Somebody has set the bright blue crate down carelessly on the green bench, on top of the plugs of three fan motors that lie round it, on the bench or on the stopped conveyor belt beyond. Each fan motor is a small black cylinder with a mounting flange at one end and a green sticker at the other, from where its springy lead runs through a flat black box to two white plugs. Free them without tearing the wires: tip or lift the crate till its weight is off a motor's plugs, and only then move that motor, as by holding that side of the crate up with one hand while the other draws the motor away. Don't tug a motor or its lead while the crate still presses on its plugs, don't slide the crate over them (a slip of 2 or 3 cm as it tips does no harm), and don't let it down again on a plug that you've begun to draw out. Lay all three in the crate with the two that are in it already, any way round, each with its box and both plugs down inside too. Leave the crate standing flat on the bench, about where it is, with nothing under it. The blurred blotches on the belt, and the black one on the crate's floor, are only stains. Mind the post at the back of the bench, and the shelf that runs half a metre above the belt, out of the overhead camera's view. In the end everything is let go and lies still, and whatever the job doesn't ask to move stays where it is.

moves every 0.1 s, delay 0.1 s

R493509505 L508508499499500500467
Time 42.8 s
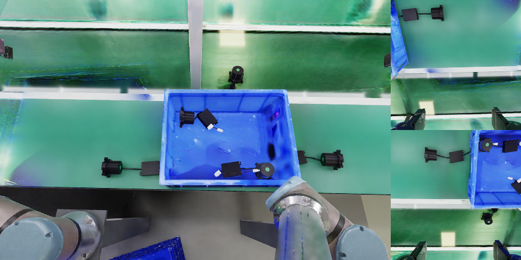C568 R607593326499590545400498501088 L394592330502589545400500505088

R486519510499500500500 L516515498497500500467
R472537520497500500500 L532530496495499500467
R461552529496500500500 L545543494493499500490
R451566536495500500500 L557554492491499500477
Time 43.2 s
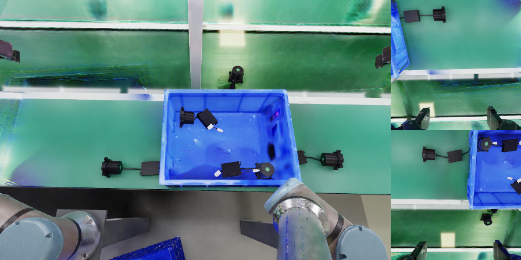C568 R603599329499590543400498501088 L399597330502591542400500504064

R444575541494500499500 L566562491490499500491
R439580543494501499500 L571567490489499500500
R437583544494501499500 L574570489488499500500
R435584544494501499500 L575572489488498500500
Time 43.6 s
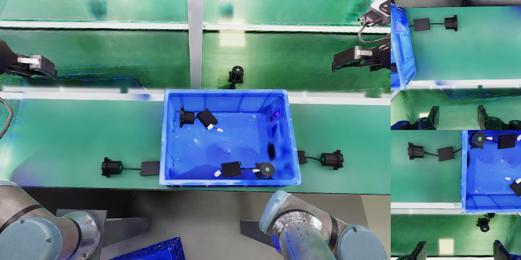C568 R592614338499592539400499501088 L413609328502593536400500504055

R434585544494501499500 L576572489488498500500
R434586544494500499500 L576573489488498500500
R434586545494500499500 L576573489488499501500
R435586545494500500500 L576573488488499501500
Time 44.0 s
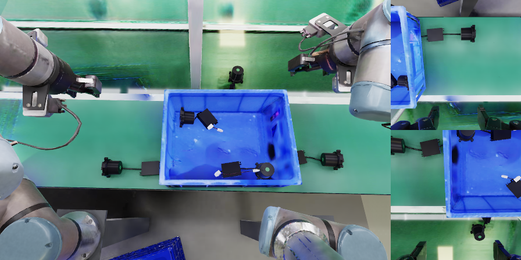C568 R575637350500594534400499502088 L433629325501597525400501502055

R435586545494500500500 L576573488488499501500
R439586549494500500500 L576573488488499500500
R442585553495501500500 L577573488488498500500
R451584561496501499500 L573570489489498500500
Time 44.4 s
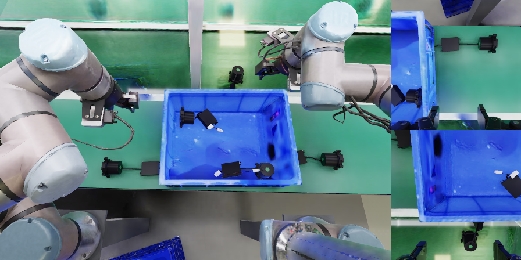C568 R561657361500596529400499502088 L452646323501599515400500501055

R460583568496501499500 L570566489489498500500
R472580576 L558556491491499500500
R482577582 L548546492492499500500
R490574587495504501500 L533531495495500500500
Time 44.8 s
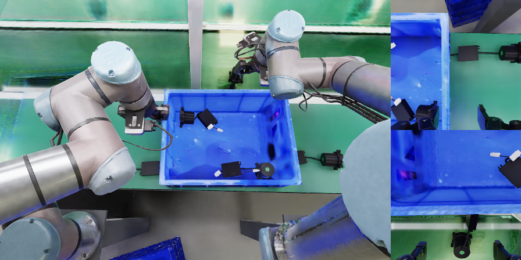C568 R552677378501597526400500503088 L467661320500600506400500500055

R496571591492507501500 L521519497497500500500
R499565589486515502500 L512510499
R501560586480521503500 L506504500
R502548572479522503500 L504501500
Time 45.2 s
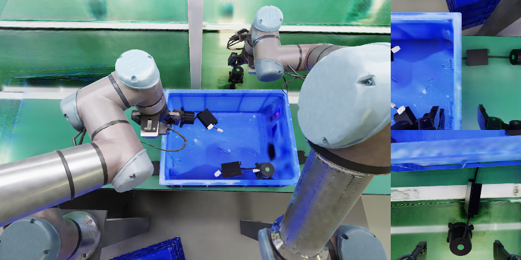C568 R551691397501598520400500508088 L472666319500600504400500500055

R502538558480521503500 L502500500
R502525539485515502500
R501515523490510502500
R501508513494505501500
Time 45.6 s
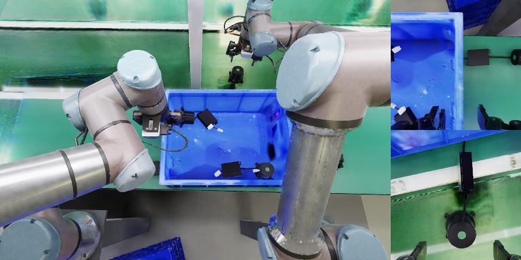C568 R552701412501600502403500526088 L472666319500600504400500500055

R500504506497503501500
R500502503
R500501502
hold
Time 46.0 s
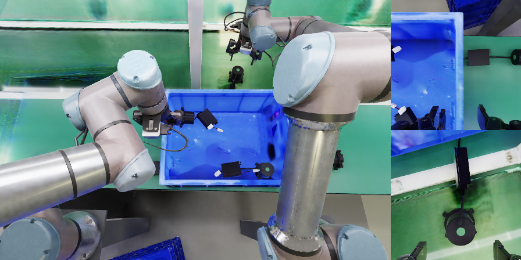C568 R552702414500600500404500528088 L472666319500600504400500500055

hold
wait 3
L500513500
L499527500
L499544501500499501500
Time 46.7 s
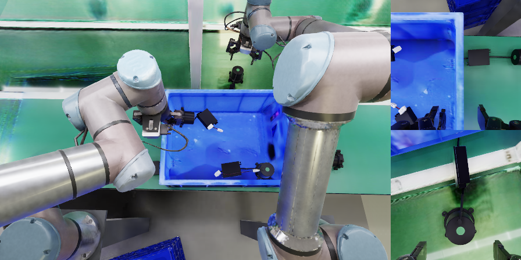C568 R552702414500600499404500529088 L472666319500600504400500500055

L499557501
L499562501
L498563501
L498555501
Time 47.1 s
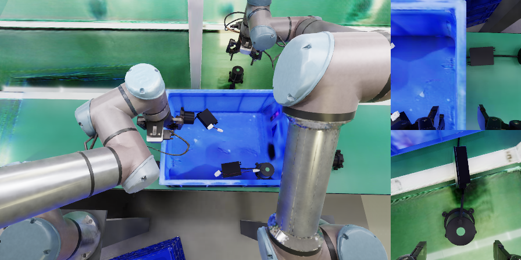C568 R552703414500600499404500528088 L473678320500600504400500500055

L498547501
L498533501
L498521500
L499512500
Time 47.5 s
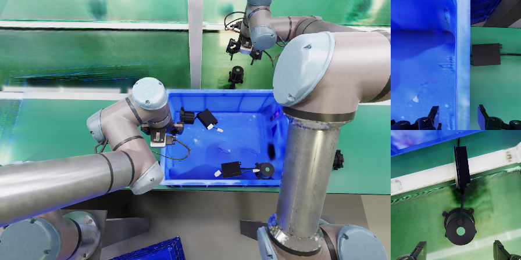C568 R552702414500600500404500528088 L472689320500600504400500499055

L499507500
L499504500
L499503500
L499502499
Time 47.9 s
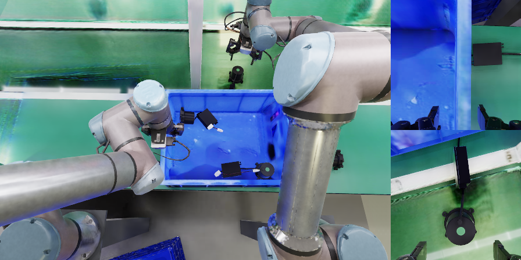C568 R552702414500600500404500528088 L472691320500600504400500499055

hold
hold
hold
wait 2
L500499500499500500460
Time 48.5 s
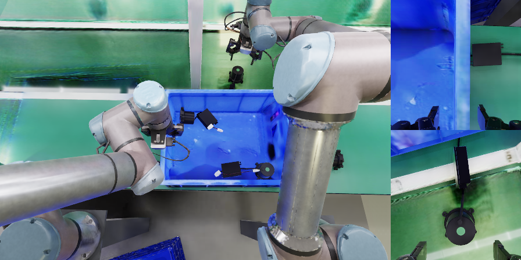C568 R552702414500600500404500528088 L472692320499600504400499499055

L500499500499500500460
L500499500500500500460
L501499501
L501499501500500500460
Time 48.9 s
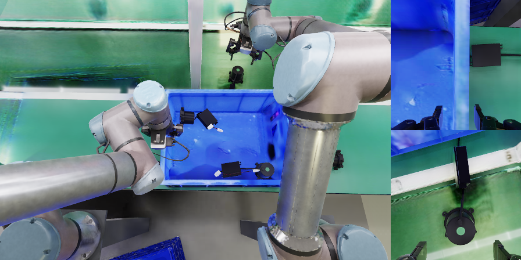C568 R552702414500600500404500528088 L472692319499600503400499499031

L501499501500500500470
L501499501500500499482
L501499501500500499482
L501499501500500499482
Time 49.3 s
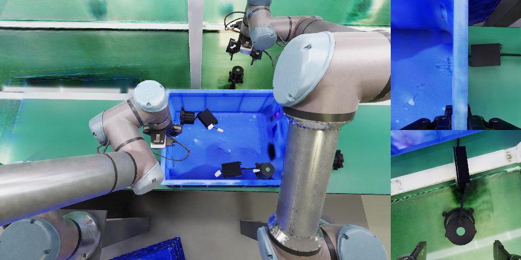C568 R552702414500600500404500528088 L472692320499600503400499499019

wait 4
R499511497 L501496500500500501490
R498521495 L503492500500500502490
R497536494 L505485499500500504490
R497548493 L506480499500500505490
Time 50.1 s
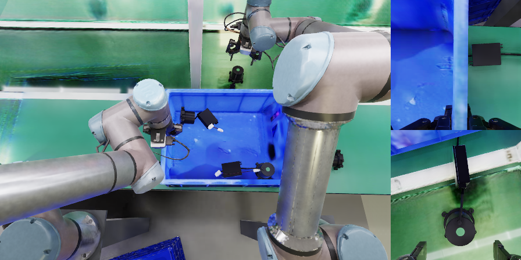C568 R551705414500600500404500528088 L472690320499600503400499499019

R498552495 L508475499500500507490
R499553496 L510471499500500508490
R500546497 L511467499500500509490
R500540498 L513465499500500509490
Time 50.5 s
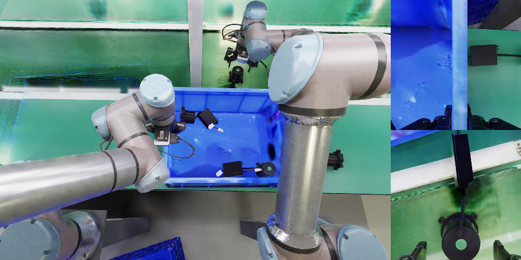C568 R551715413500600500404500528088 L474685320494600503400494499019

R500528498 L514464499500500509490
R500518498 L514464500500500509490
R500511498 L514467500500500509490
R500506498 L513469500500500509490
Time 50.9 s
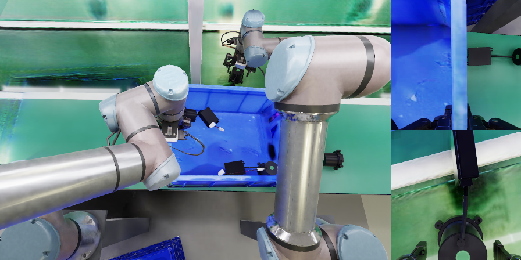C568 R551723413500600500404500528088 L478676320486599503401486499019

R500504499 L512474499500500508490
R500502499 L510478499500500507490
L507485499500500505490
L504491499500500503490
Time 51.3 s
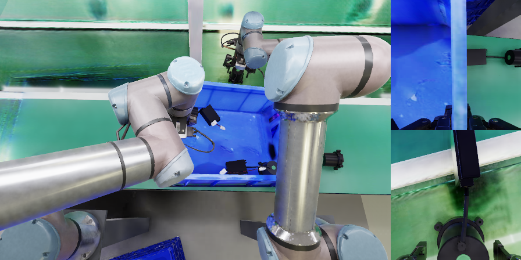C568 R551724412500600500404500528088 L481669320480598503402480499019

L501496499
L500498500
hold
hold
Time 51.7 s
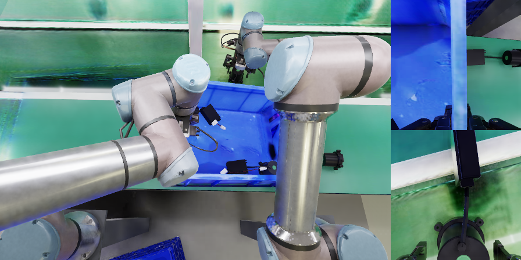C568 R551724412500600500404500528088 L481668320479598503402479499019

hold
hold
hold
hold
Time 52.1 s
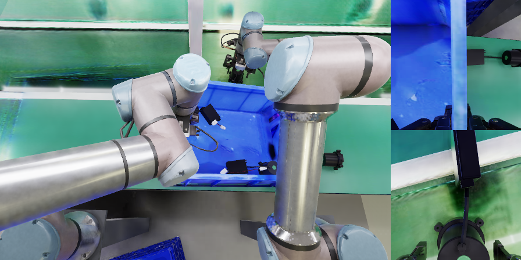C568 R551724412500600499404500528088 L481668320479598504402479499019

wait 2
R500499500500500500460
R500499500500500500460
R500500500500500500460
hold
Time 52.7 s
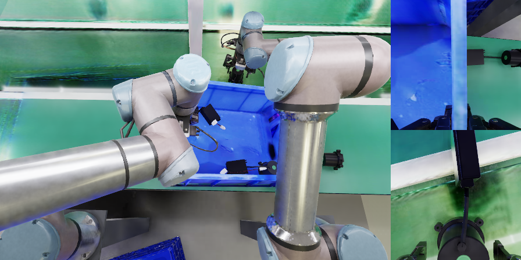C568 R551724412500600499404500528081 L481668320479598504402479499019

R500500500500500500460
R500500500500500500460
R500501500500500500460
R500501500500500500460
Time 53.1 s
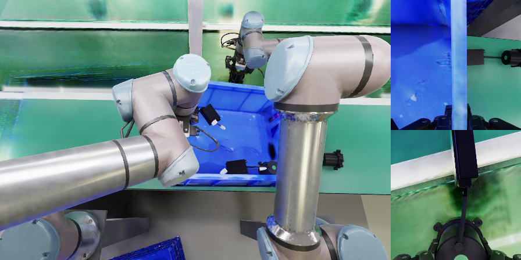C568 R551724412500600499404500528057 L481668320479598504402479499019

R500501500500500500460
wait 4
R502494506
R503487513
R506485532
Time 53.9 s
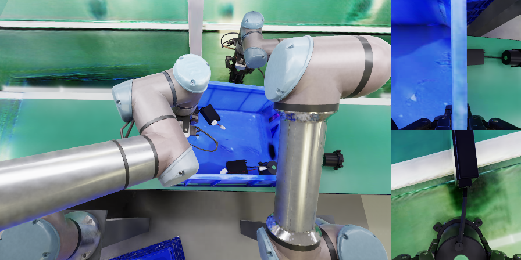C568 R551724413500600500404500528057 L481668320479598504402479499019

R510485551
R519487570
R528488584500502500490
R551488570500507500490
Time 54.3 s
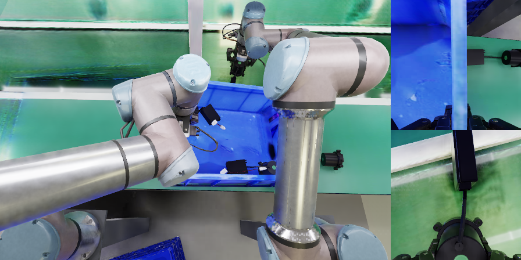C568 R553720423500600499404500528057 L481668320479598504402479499019

R572487551500512500490
R590487524500517500490
R602487503500520500490
R608487489500522500490
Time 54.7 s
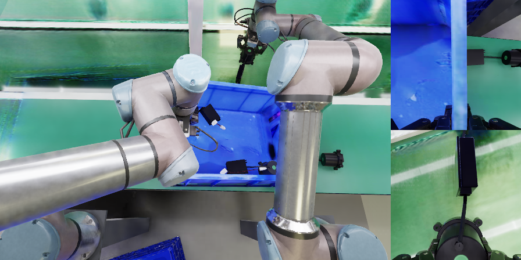C568 R568718437500600499407500536057 L481668320479598503402479499019

R611485482500523500490
R612484478501524500490
R613485476500524500490
R611484472501524500490
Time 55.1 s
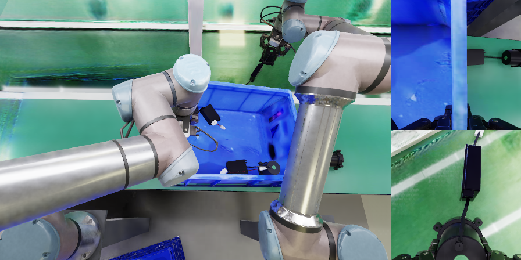C568 R597715432500600499417500555057 L481668320479598503402479499019

R610483468500525500490
R605480458500526500490
R600477449500527500490
R588474435500528500490
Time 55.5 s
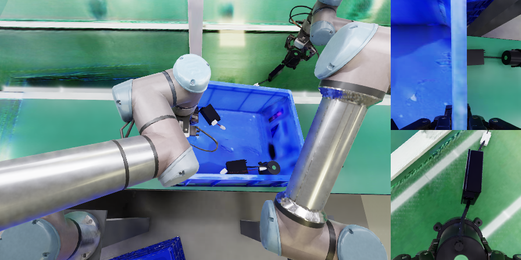C568 R620712425500600499428500569057 L481668320479598503402479499019

R579471425501528499490
R564468413501528499490
R552466405501527499490
R541465399500527500490
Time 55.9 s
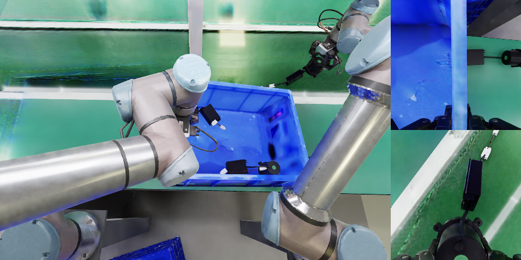C568 R639706408500600500446500584057 L481668320479598503402479499019

R533464396500527500490
R527462395500526500490
R524459395500526500490
R521451398500525500490
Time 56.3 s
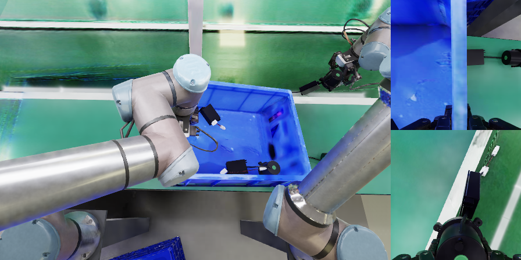C568 R648697384500600500466500594057 L481668320479598503402479499019

R518443402500525500490
R514432409500523500490 L496510501500500498490
R511424416500522500490 L492521502500500495490
R508416423500521500490 L488532503500500492490
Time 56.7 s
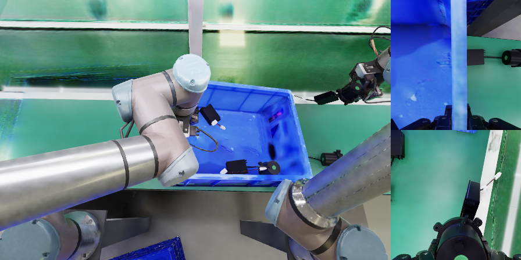C568 R653684360500600500485500599057 L481669320479598503402479499019

R506411428500520500490 L485541503500500490490
R505408431500520500490 L483545503500500489490
R504406433500519500490 L482547504500501488490
R503405433500519500490 L483542503500501490490
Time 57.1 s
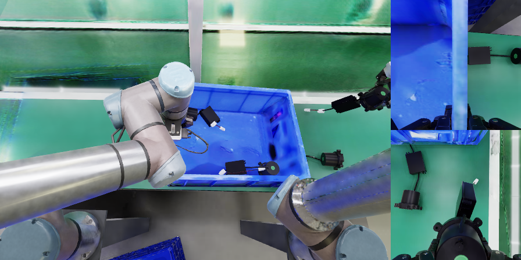C568 R655660341500600500504500600057 L477679321488599503401488499019

R503405434500519500490 L485536503500501491490
R503406436501518500490 L488529502500500493490
R503409439501518500490 L489525502500500494490
R503423448501515500490 L490522502500500495490
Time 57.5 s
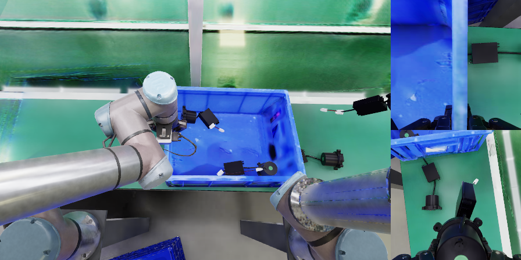C568 R656641327500600500518501598057 L474686322495600503400495500019

R502436457500513500490 L491521502500500496490
R501456471500509500490 L493516501500500497490
R500472482500505500490 L494511501
R500484490 L496506501
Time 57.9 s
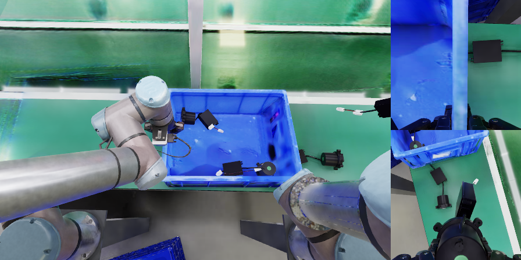C568 R656624316499600500529500596057 L473691322499600503400499500019

R500491495 L497504500
R500495497 L497502500
R500496498 L498502500
R500497499 L498501500
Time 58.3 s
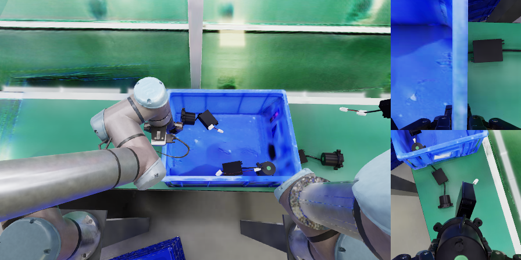C568 R656623315499600500530500595057 L472692322500600503400500500019

L498501500
hold
hold
hold
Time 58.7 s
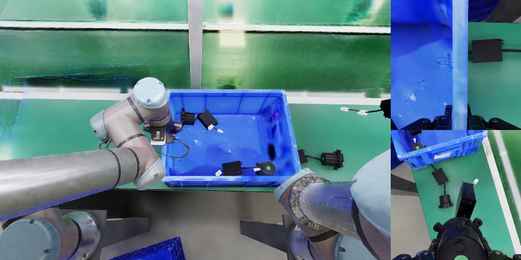C568 R656622315500600500530500595057 L472692322500600503400500500019

hold
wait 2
L501499500500500500536
L501499500500500500536
L501499500500500500536
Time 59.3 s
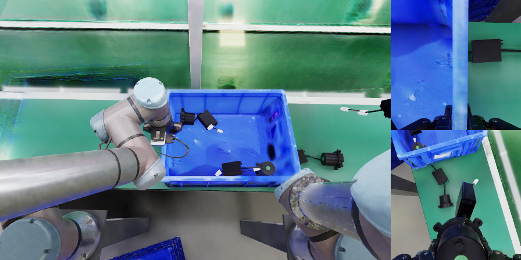C568 R656622315500600500530500595057 L472692322499600503400499500019

L501499500500500500536
L502499500501500499530
L502499500501500499516
hold
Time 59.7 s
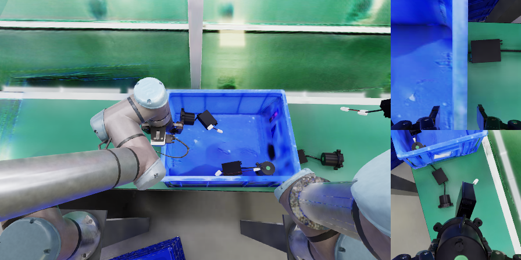C568 R656622315500600500530500595057 L472692322499600504400499500055

hold
hold
hold
hold
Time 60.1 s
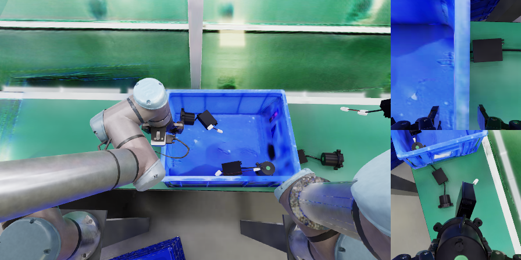C568 R656622315500600500530500595057 L472692322500600504400500500055

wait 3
R487500500 L499488501
R475500499 L499476500
R450500499 L496452499499497500500
R430500498 L493432498500493500500
R412500498 L478426492499481500500
